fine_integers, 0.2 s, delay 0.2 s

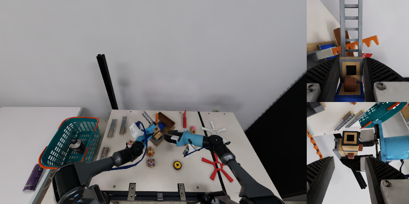R 280 -62 219, 40 83 -39, -70 55 46, 48. L 356 23 190, 86 -34 -38, 17 -52 84, 32. Camera -87 36 853, 70 -2 -71, 1 -100 3
27987,-6249,21894,-6332,20317,10335,4765,35582,2302,18963,19689,7844,10329,3165

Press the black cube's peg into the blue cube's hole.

27994,-6255,21902,-6341,20315,10326,4720,35809,2115,19653,19506,7758,10474,0
